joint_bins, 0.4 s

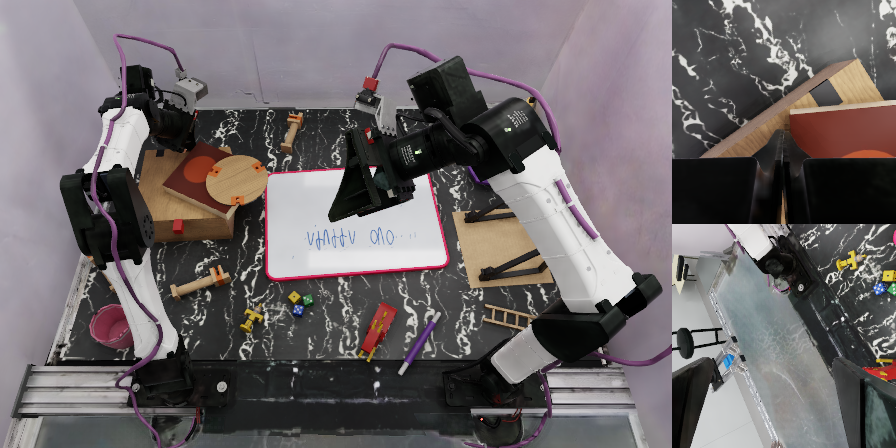R joints 37 89 114 -73 -45 21, 178 -12 389, -2 84 -54, 54 -44 -71, 91. L joints 9 124 109 -43 24 34, 521 340 124, 54 -33 -77, -52 -85 -1, 0. Camera -168 12 930, 51 -1 -86, 0 -100 1

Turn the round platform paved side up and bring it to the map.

128 128 128 128 128 128 255 128 128 128 128 128 128 0
